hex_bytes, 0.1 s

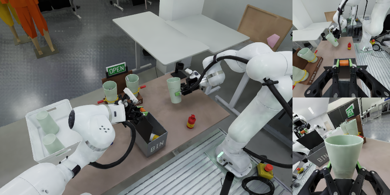R 192 844 867, -94 26 -24, -12 40 91, 77. L -12 671 558, 71 48 51, 58 0 -81, 31. Camera 982, 1 72 70, 100 -1 0

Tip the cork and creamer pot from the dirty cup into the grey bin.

7EB7518388577A984A8E7800800800800800800FF7
